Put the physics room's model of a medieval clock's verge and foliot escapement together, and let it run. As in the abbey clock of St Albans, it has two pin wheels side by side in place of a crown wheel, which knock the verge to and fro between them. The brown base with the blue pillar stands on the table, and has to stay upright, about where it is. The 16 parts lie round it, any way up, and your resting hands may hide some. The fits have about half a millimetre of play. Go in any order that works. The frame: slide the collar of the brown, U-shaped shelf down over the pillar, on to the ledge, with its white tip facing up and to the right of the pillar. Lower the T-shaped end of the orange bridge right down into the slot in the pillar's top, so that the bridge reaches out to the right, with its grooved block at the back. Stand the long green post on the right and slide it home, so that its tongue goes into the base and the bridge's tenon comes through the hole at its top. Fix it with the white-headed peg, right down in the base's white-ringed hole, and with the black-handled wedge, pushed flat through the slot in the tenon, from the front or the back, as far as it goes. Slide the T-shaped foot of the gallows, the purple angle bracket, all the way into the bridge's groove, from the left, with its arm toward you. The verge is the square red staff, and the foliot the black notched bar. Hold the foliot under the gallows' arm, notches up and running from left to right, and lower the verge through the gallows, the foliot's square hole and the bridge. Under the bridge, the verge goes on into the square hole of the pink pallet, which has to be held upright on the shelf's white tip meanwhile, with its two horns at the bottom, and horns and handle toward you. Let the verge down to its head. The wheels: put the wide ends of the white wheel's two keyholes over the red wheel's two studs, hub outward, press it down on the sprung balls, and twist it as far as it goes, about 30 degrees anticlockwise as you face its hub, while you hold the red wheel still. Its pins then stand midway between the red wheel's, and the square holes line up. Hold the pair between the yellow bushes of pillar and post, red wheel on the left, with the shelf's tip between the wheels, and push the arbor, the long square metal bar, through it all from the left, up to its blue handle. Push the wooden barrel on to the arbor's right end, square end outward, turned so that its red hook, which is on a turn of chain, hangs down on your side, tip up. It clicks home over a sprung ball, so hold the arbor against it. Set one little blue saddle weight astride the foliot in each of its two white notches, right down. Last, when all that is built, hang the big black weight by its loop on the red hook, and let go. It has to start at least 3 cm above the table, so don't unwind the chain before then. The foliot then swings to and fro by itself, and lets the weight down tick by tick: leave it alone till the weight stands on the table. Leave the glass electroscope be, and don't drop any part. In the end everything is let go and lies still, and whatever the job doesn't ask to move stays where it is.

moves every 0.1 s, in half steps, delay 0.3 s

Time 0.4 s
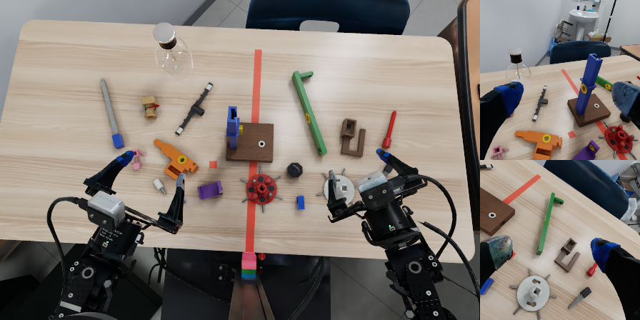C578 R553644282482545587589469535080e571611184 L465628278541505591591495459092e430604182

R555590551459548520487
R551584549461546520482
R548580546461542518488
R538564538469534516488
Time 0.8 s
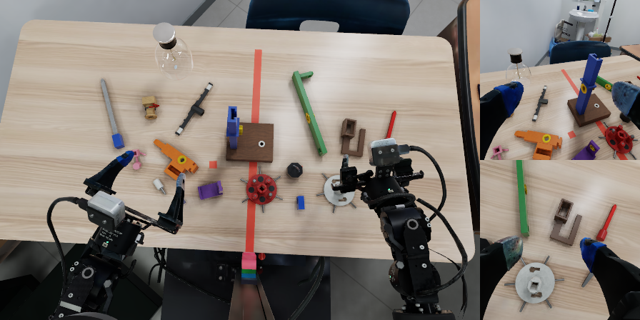C578 R566665291502572570599492506055e566621201 L465628278541505591591495459092e430604182

R530550531477526511493
R513528517488514507500
R502510506496506502500
R496504498
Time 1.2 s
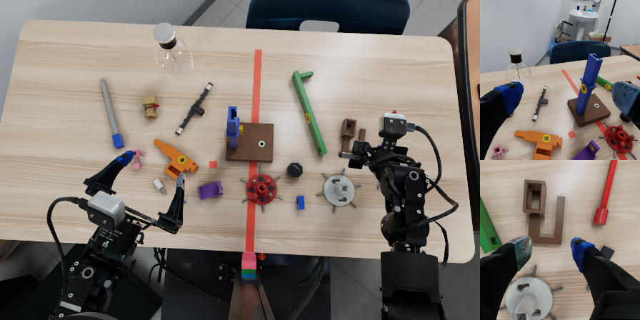C578 R574678297508585552599500484040e563624216 L465628278541505591591495459092e430604182

R498506496
R498506496
R498504496
R498504496
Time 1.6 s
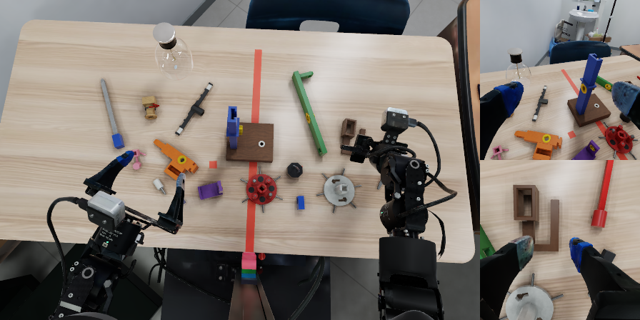C578 R576680299509586549598502480038e562624221 L465628278541505591591495459092e430604182

R500504498
hold
hold
hold
hold
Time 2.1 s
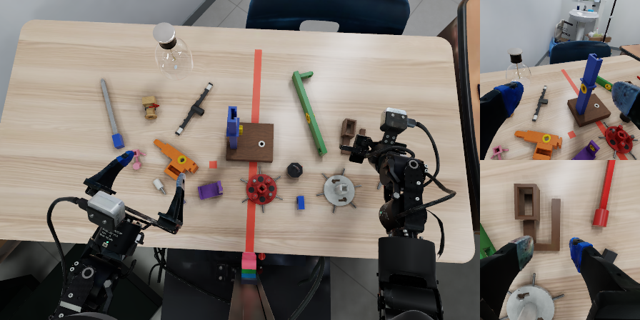C578 R575680299509587549598502480038e562624221 L465628278541505591591495459092e430604182

R502518504
R504532508
R502528506
R502520508500500498500
R503518510
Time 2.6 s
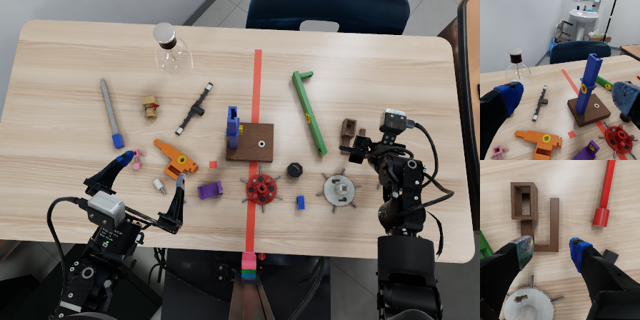C578 R576682299509587549598502479038e561624221 L465628278541505591591495459092e430604182

R500518508
R500514508
R500512508
R500512508
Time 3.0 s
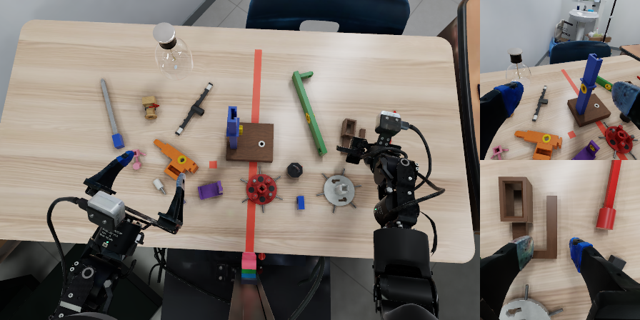C578 R576687300510587548598501479038e560624224 L465628278541505591591495459092e430604182

R500512508
R500508506
R500502506500500500463
R500500504500500500463
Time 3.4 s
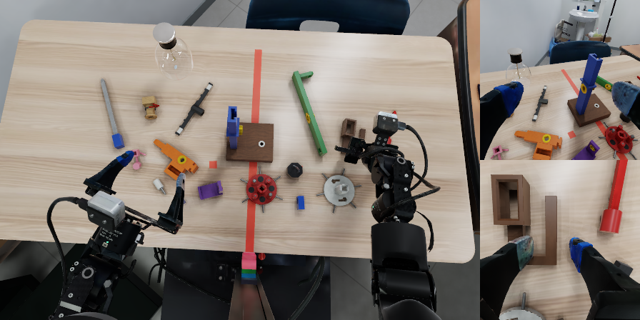C578 R576691301510587548598501479038e560623227 L465628278541505591591495459092e430604182

R500500502500500500478
R502500500500500500490
R500500500500498500490
R502500500500500498490
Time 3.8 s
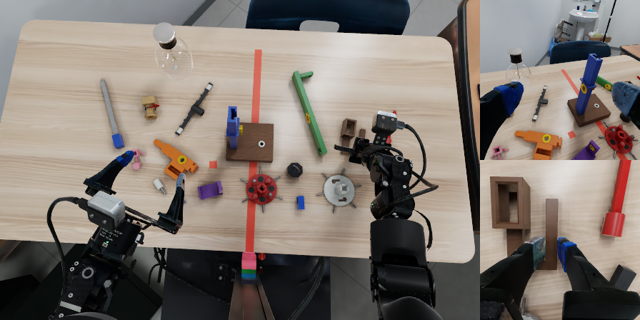C578 R576691302509587549598501479012e559623228 L465628278541505591591495459092e430604182

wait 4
R500478496 L512504493488504493500
R502454492 L523508485475508483500
R495434486508496500490 L539508476463512474489
R497430476512494495490 L547512472454514470489
R479438445521480487490 L552512467450516469486
R462446422531468480490 L554512465448518467492
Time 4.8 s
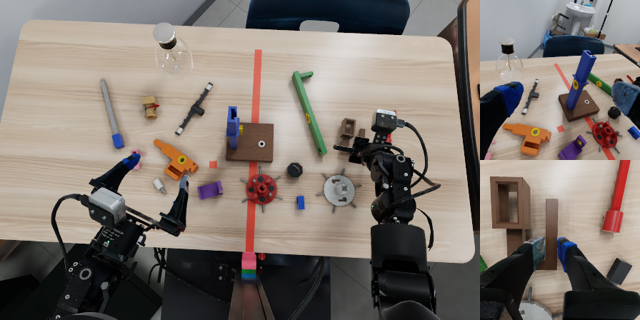C578 R575684301510587549598500481012e560624221 L469630276545515588588478459088e429603183

R449458407533460476490 L552512465448518467488
R443462409535456476490 L552512467450516469492
R440460421537454476490 L552512469450516469488
R440464427535456474490 L553510471450518467492
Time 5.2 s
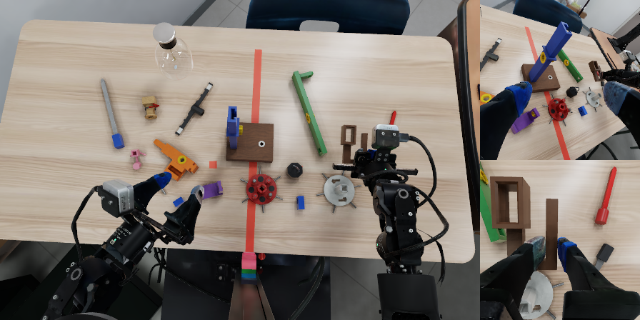C578 R570673292510576565600492495012e563624205 L478632270558531575576446464073e426601184

R441464437533458476490 L551510473452516466488
R445466445533460478490 L549512473452516466492e593584481
R456470458527466481490 L549508477450512463489e641604471
R464478466521472485490 L550498489450502459492
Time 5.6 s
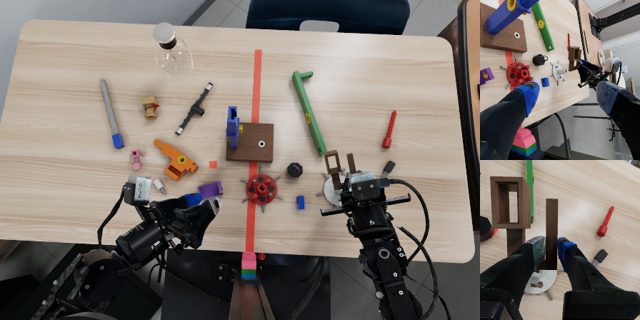C578 R559664278500553585594470519012e565616185 L489635262574540554556419482058e426603188

R469476474519476487490 L556500499458502464491
R469478474519476487490 L560506501468504472495e571542522
R462474472523472485490 L558510505483504483500e565532519
R460472470527468481490 L553508515496498492500
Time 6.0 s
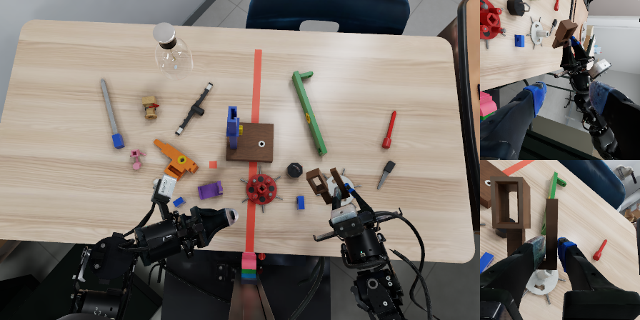C578 R550658271486536592583453531012e567610178 L498639255588538530536407510044e443617186

R454468466533462478490 L533502512
R448462467537458476490 L514498507
R449460473537458474490 L502500504e522504501
R449458481539458474490 Le522504499
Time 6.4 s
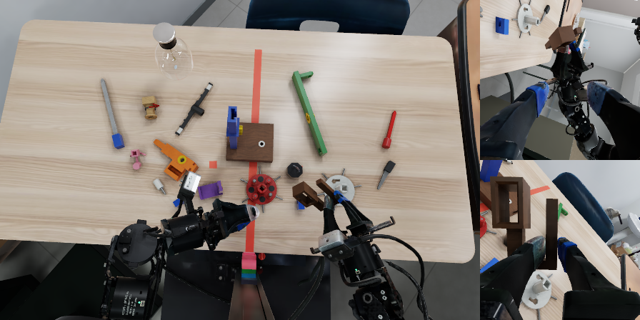C578 R541650266467517593566433536012e569607177 L509641256592532525528406520041e454623189

R452460496537460476490 L500498504
R455460512537460476490
R465464520531468480490
R475470519525476487490e501520524
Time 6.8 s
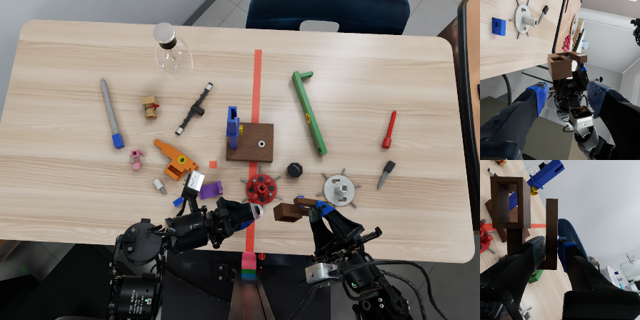C578 R531643261445504584544416533012e571606179 L509641256591532525528406520041e456624189

R487482513514486493490e497514512
R499488512506498500490
R504494508
R502496504
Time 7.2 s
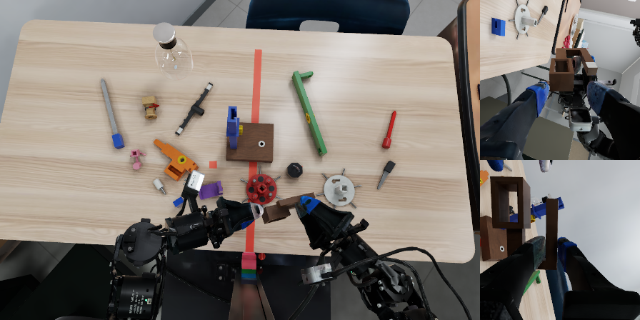C578 R524638262429497570527407524012e573608183 L509641256591532525527406520041e456624189

R502496504
R502496504
R502496504
hold
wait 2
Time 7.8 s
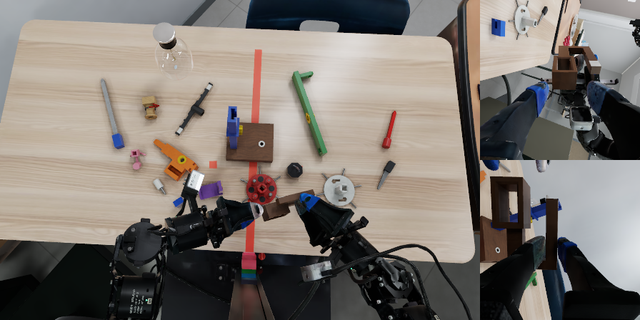C578 R524638263428497570526406522012e573609184 L509641256591532525527406520041e457624190

hold
L510506501
L520508501
L518504499
L516502501
L514504503
L516504503
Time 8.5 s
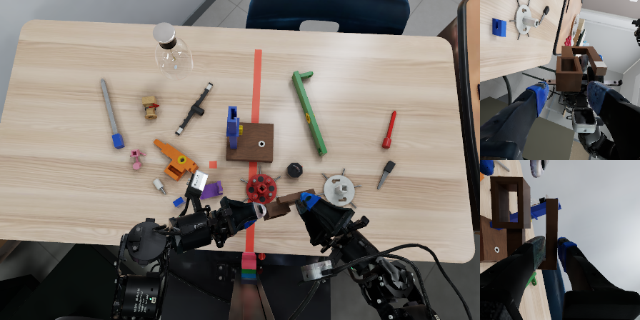C578 R524638264429496570526406522012e573609184 L511642256591532525528406520041e458624190

L516504503
L516504503
L516502503
L510500501500500498460
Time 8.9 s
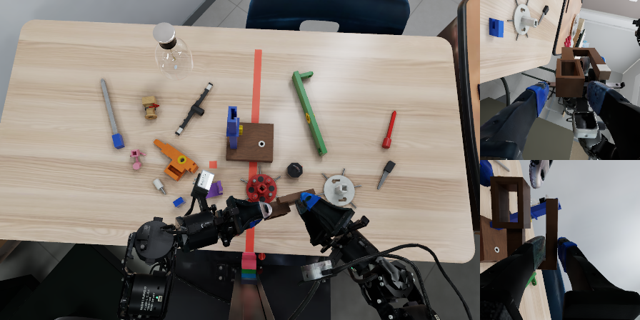C578 R524638264429496570526406522012e573609184 L513643257591532525528406520041e459624190

L506498502500500498460
L502500500500498500473
L502502500500498500473
L502500500500498500473
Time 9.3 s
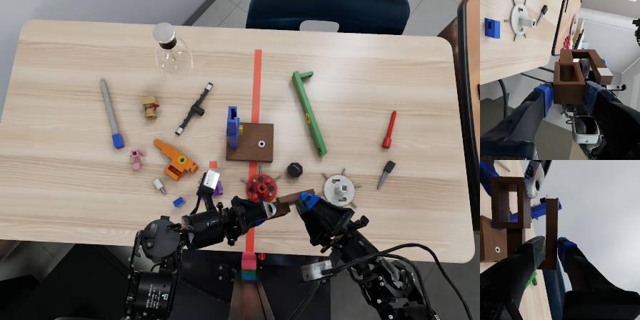C578 R524638264429497570526406523012e573609184 L516643257591532525527406520028e460625191

hold
hold
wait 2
R500500500500500500514
hold
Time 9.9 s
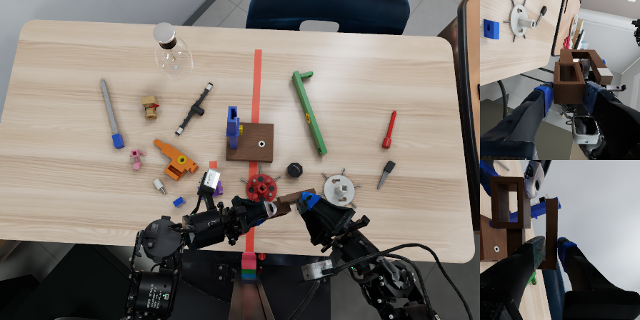C578 R524638264429497570526406522012e573609184 L516643258591532526527406520028e460625191

hold
R502500500500500500493
hold
hold
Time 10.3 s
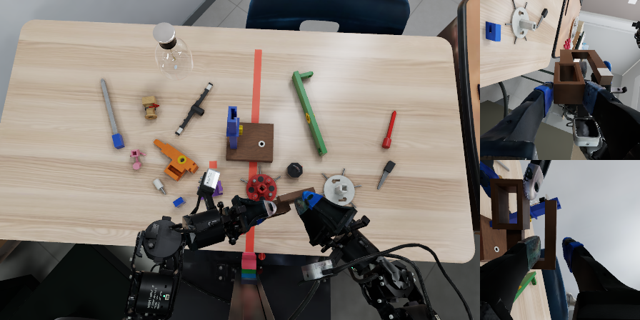C578 R524638264429496570526406522023e573609184 L516644258591532527527406520028e461625191

hold
hold
hold
R510502493500502500504
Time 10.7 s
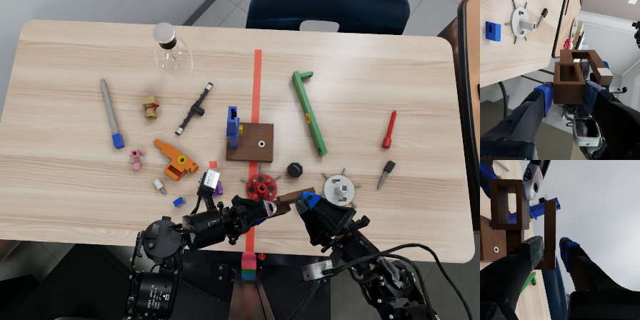C578 R524637264429496570527406522017e573609184 L516644258591532527527406520028e461625191

R517502485
R534504468 Le488500503
R550508455e500472470 Le488502505
R553510475483502511511e501480480 L503494516511502511490
R554506501471508526511 L510482536519502521490
R545500528464508538520 L517464561534502530490
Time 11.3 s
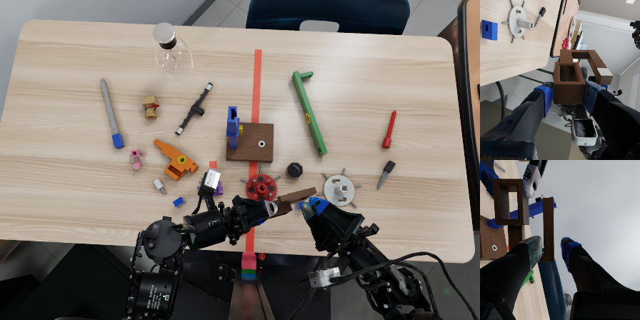C578 R529636259428494569528406520020e574607182 L516643258591531526527406520028e460625192

R542500542456508544515 L520454577542502536490
R539496552458508546522 L523446587548504540490e482524607
R539496552458508546516 L525444589550504543490e484518623
R541494554458508546523 L517448587552502545490
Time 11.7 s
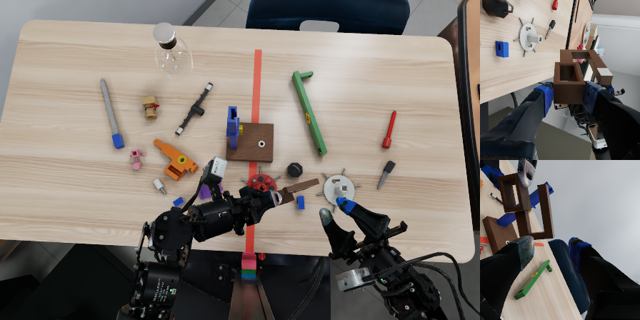C578 R539636263435494576553426540043e575605182 L518641266583546531546412506028e459628201

R541492554460508546516 L510450584552498543490
R541492554460508544521 L498458574552492541490
R539492550462508542514 L491462565552490539490
R530492540470506534515 L479472553552484537490e511500509
